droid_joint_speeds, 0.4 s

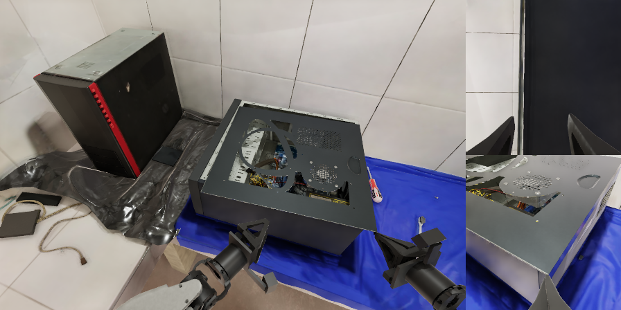R joints -4 -81 45 132 -61 3 -20, 446 -209 197, 80 49 -34, 52 -85 0, 0. L joints -19 40 -30 -129 -67 13 4, 410 59 179, 85 -52 -8, -9 1 -100, 47. Torso joints -318. Base. Head 14 46. Camera 142 71 724, 66 17 -73, 25 -97 0

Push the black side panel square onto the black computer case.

[-0.03, 0.03, -0.02, -0.05, -0.02, -0.03, 0.04, 1.00, -0.06, 0.07, 0.07, -0.02, 0.06, -0.02, -0.05, 0.46, 0.000, 0.000, 0.000, 0.000, 0.00, 0.00]
